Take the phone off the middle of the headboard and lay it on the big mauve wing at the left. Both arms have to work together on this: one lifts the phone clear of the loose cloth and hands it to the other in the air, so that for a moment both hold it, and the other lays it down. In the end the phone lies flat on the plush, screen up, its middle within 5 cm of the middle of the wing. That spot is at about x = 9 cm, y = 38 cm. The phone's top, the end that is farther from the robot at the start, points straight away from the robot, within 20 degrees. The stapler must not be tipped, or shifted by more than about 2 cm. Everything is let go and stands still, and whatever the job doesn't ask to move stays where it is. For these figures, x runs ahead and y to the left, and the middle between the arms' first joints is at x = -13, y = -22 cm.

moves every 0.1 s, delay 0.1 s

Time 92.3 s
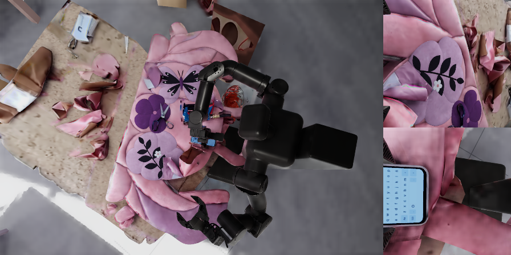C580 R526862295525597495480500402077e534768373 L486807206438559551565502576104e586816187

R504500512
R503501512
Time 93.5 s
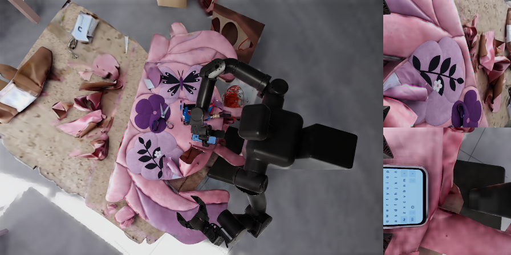C580 R527862299526597496481501402089e536769376 L486807206438559551565502576104e586816187

R484500503500501500500
R483499503
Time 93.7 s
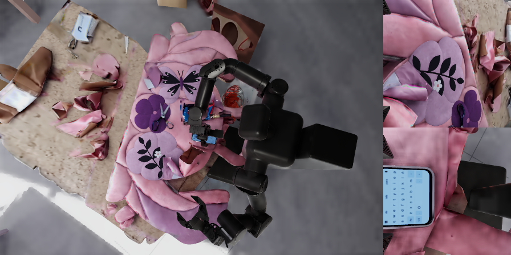C580 R524862300526597496480501402089e535769376 L486807206438559551565502576104e586816187

R486500502499501500500e501508500
R490500501e502509501
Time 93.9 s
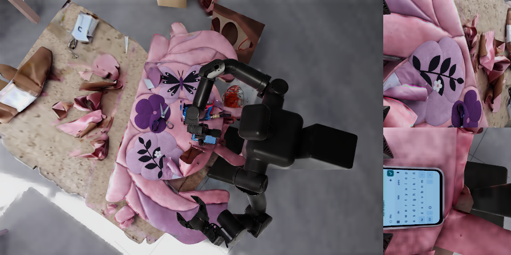C580 R520862300525597495480501402089e535770376 L486807206438559551565502576104e586816187

R497501500499501499460
R498501500500501500460
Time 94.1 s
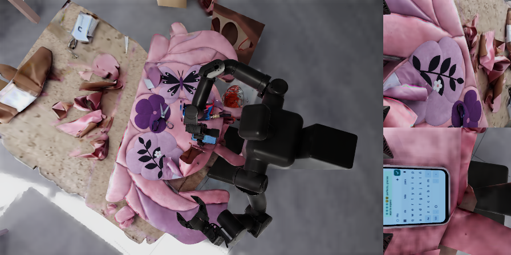C580 R520862300526597495480500402082e535771376 L486807206438559551565502576104e586816187

R500501501500501500460
R500502500500500500460
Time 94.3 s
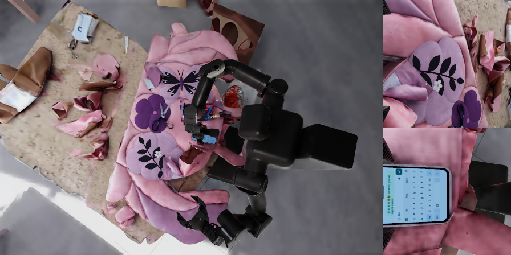C580 R519862300526597495479500402077e536771376 L486807206438559551565502576104e586816187

R500502501500500500460
R500502501500500500460
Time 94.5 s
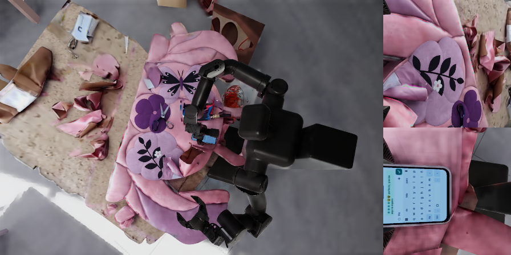C580 R519862300526597494479500402077e536771376 L486807206438559551565502576104e586816187

R500502501
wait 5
R500491501 L500500506499503500500
R500480501 L500501512499505499500
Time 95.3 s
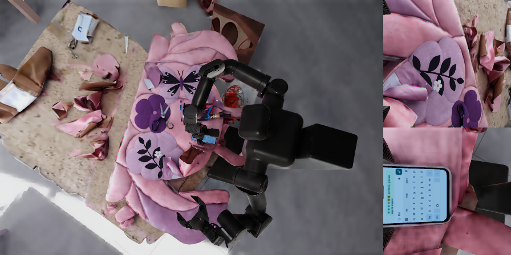C580 R520861301526596495479500402077e536771376 L486807207438559552566502576104e586816187

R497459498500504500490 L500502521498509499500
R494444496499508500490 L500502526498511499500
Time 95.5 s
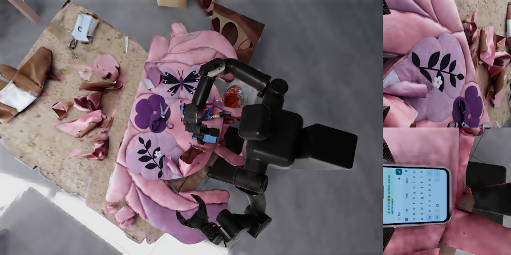C580 R520857301527596495478501402076e536769377 L486808209441560554568502573104e585816186

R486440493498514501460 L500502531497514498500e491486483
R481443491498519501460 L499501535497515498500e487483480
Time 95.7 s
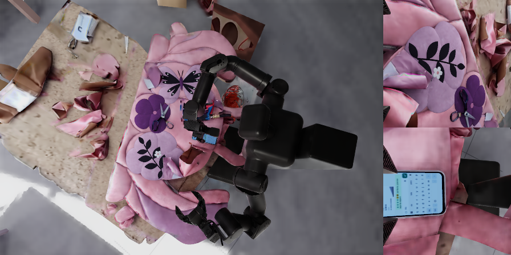C580 R518843299527596490467500406041e537762380 L486808217448561559576503564104e583813183

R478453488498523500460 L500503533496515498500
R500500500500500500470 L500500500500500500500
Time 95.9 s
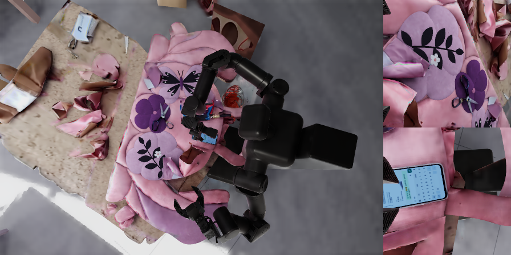C580 R514833297525596485451499413015e537759381 L486808224455564563583503556104e581811180

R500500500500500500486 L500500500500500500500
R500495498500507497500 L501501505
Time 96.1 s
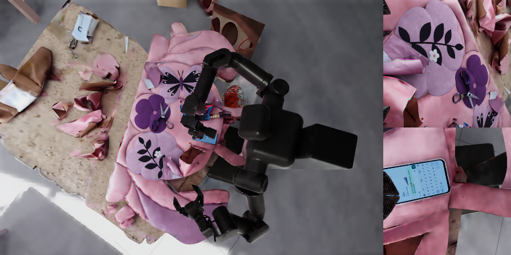C580 R515835297526595486453500412000e537758381 L486808223454563562581503558104e580811180

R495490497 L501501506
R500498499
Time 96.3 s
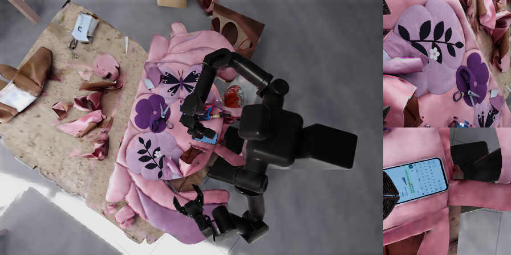C580 R514833297525596485450499413000e538758381 L486809224455564563583503556104e580810180

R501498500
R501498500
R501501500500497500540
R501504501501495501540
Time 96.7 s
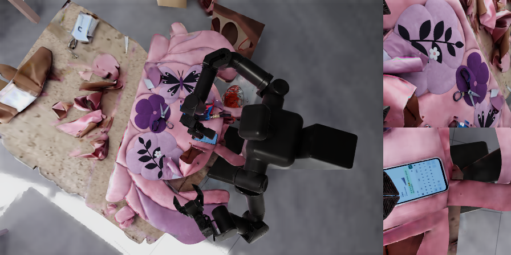C580 R514833297525596485452499412008e537758381 L486809224455564563583503556104e580810180

R502510504501493501540
R504513505502491500540
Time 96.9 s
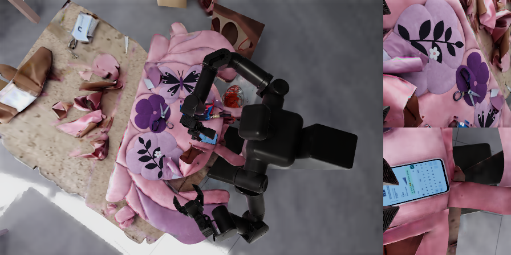C580 R514835297525596487456499410038e537759380 L486809224455564563583503556104e580810180

R504514505502492500540
R503514504501491501540
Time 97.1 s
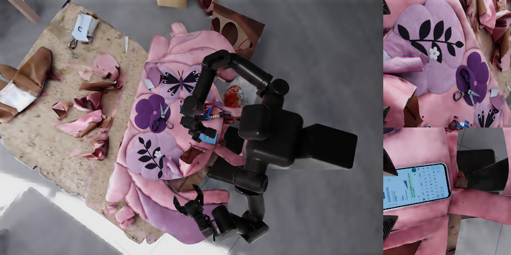C580 R514837298525596489462500407064e537760380 L486809224455564563583503556104e580810180

R503514505502491501539
R504514505502491500526
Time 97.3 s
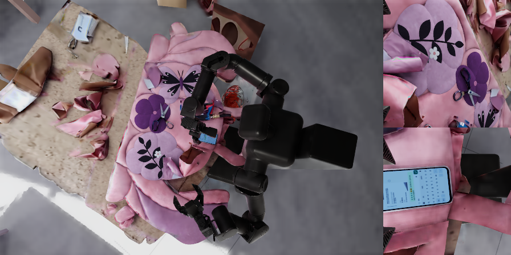C580 R515839299525597491467500406083e536761379 L486809224455564563583503556104e580810180

R503511504501493500514
R502509504501495500505
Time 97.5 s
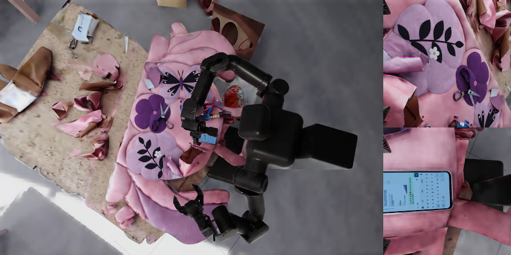C580 R515842300525597494474501403103e536762378 L486809224455564563583503556104e580810180

R501505502
R501503501
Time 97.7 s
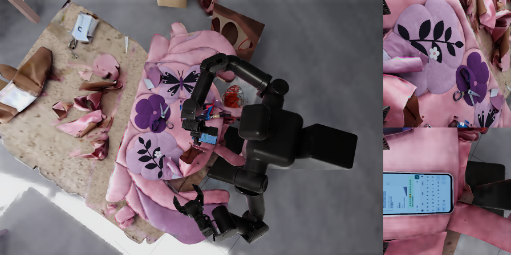C580 R516843300525597495476501403103e536762378 L486809224455564563583503556104e580810180

hold
hold
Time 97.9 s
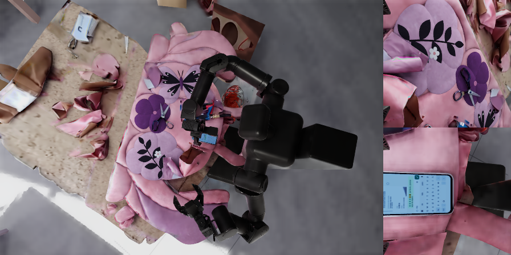C580 R516843301525597495476501403103e536762377 L486809224455564563583503556104e580810180

R505517500500500499488
R509533500501501499488
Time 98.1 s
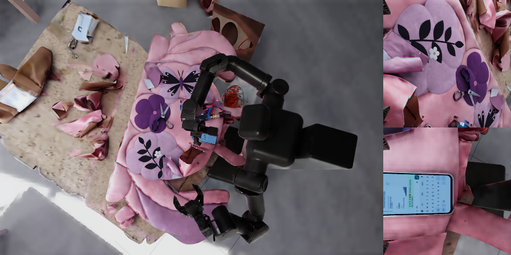C580 R516845300524597495476501403102e536764377 L486809224455564563583503556104e580810180

R513540500501501498488
R513540499500500498493
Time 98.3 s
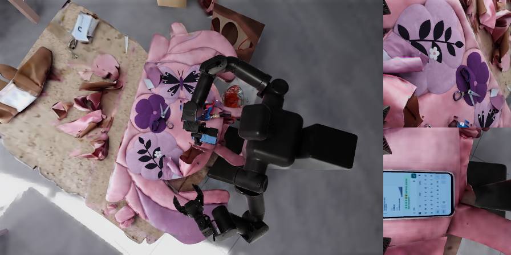C580 R518853300525597495475502403092e536767377 L486809224455564563583503556104e580810180

R510530499
R508520500
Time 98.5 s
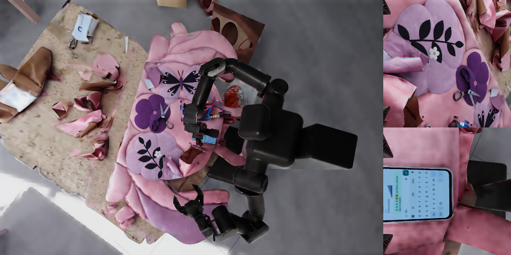C580 R520860300526596495475502403090e536770376 L486809224455564563583503556104e580810180

R503509500500500500460e502511500
R502504500500500500460e502508501
